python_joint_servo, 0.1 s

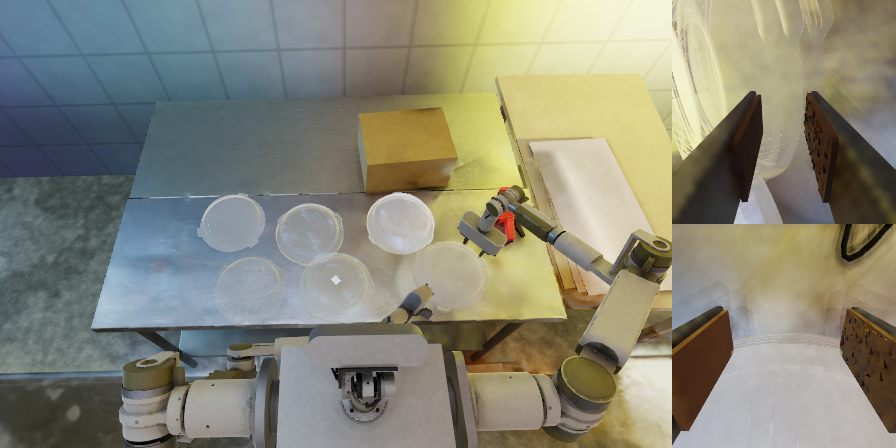R joints -20 46 -71 74 71 78, 547 -433 31, 8 -8 -99, -73 -68 0, 58. L joints 59 104 -71 10 50 33, 373 -246 44, 53 -56 -64, -43 47 -77, 24. Camera -94 34 1317, 51 0 -86, -2 -100 -2
right.servo_j([-0.342, 0.803, -1.243, 1.287, 1.240, 1.358])
right.gripper.move(0.058)
left.servo_j([1.036, 1.814, -1.232, 0.169, 0.881, 0.583])
left.gripper.move(0.024)

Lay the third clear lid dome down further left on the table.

right.servo_j([-0.343, 0.803, -1.246, 1.289, 1.240, 1.367])
left.servo_j([1.078, 1.777, -1.239, 0.349, 0.794, 0.477])
